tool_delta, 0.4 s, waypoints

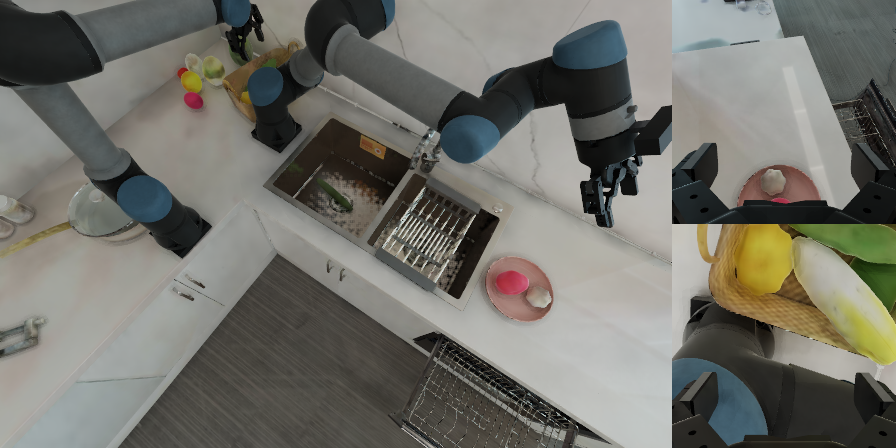R -261 661 913, 14 99 2, 43 -8 90, 85. L 495 481 252, 51 67 -54, -73 0 -69, 85. Camera 947, 0 91 41, 100 0 0

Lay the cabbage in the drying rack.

R537579602504504439501 L500500500500500500499
